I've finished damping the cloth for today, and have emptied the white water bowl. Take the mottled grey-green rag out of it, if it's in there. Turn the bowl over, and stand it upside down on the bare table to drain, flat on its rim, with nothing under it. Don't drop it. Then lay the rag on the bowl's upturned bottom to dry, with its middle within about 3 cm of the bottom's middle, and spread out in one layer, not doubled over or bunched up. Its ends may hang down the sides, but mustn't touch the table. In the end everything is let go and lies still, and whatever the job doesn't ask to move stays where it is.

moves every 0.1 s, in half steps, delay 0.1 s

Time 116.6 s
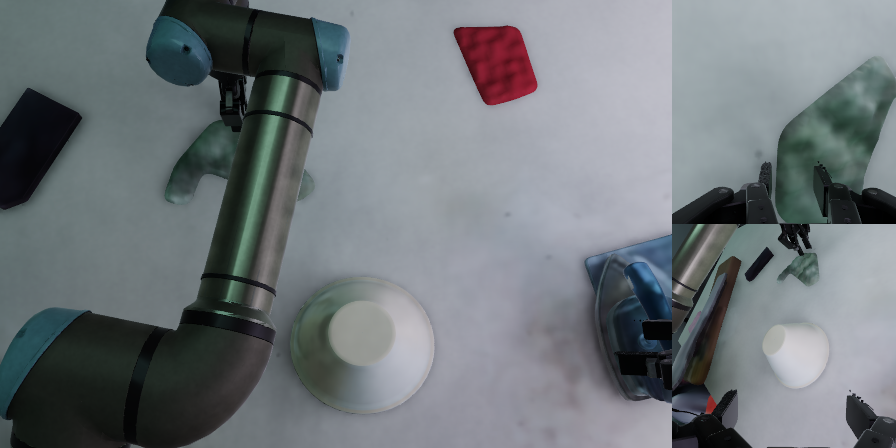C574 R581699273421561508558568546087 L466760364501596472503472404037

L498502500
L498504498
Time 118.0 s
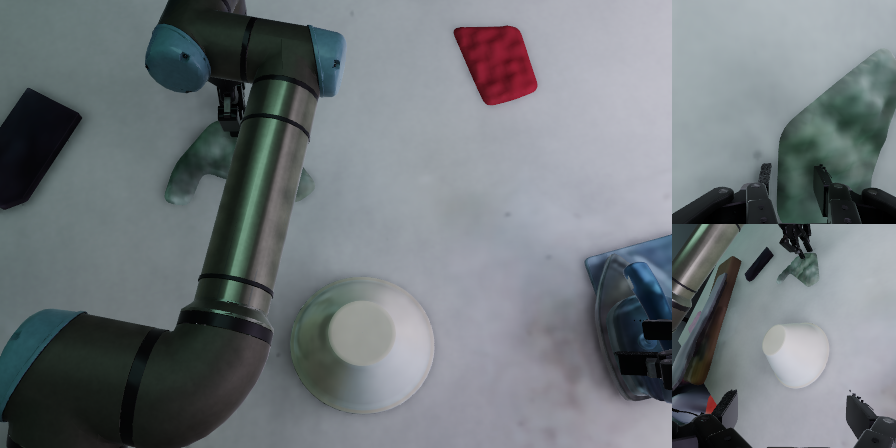C574 R581699273421561508558568546087 L465763364501596472502472404037

hold
hold
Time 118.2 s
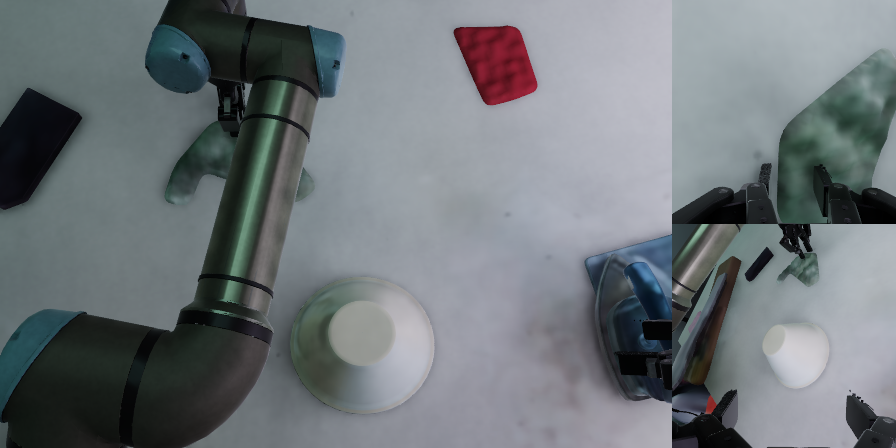C574 R581699273421561508558568546087 L465763364501596472502472404037

hold
L500498500
L500496498
L500494498
L500494498
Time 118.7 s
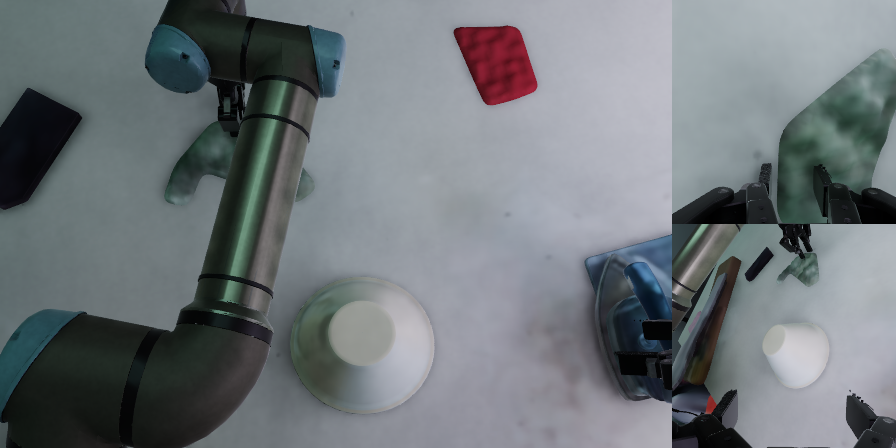C574 R581699273421561508558568546087 L465763363501596472502472404037

L500496500500500500463
L500498500500500500463
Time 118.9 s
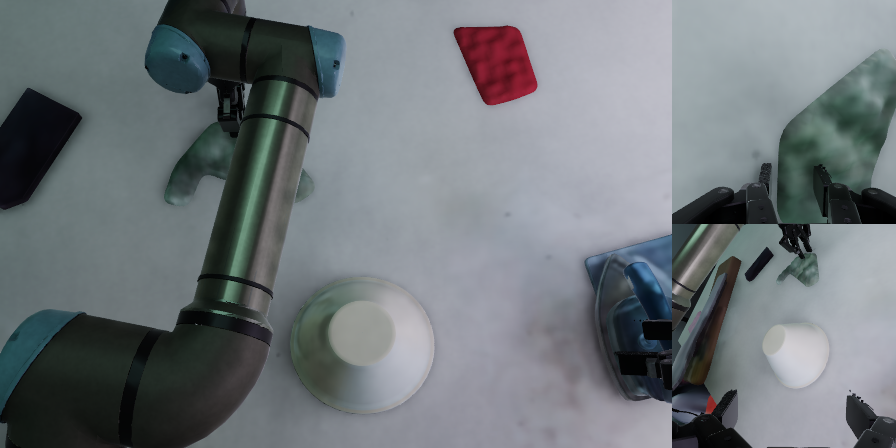C574 R581699273421561508558568546087 L465763363501596472502472404037

L500498500500500500464
L500500500500500500478
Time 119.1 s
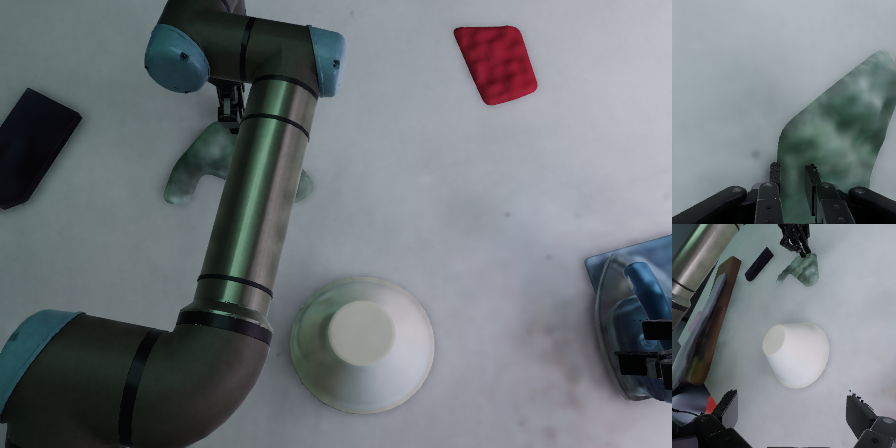C574 R581699273421561508558568546087 L465763363501596472502472404009

L500500500500500500492
L500500500500500500492
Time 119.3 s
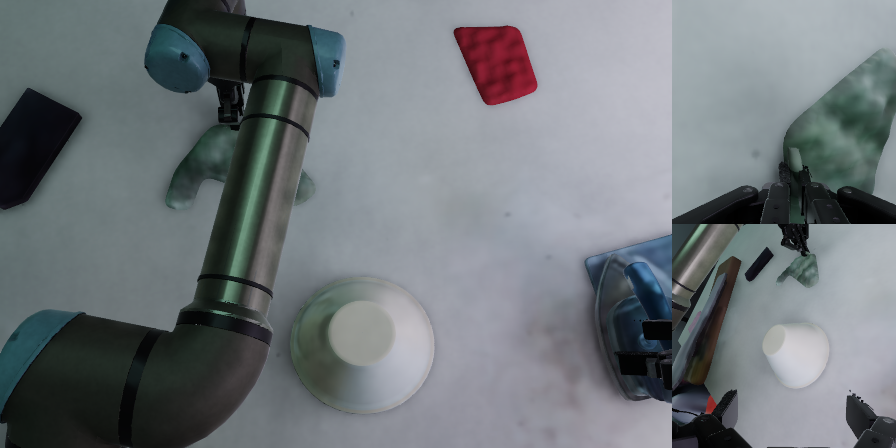C574 R581699273421561508558568546087 L465763363501596472502472404009

L500500500500500500492
hold
hold
hold
hold
hold
L500502500
hold
L500504500
L500500500
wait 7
L500488498502504498492
L501476494504506496492
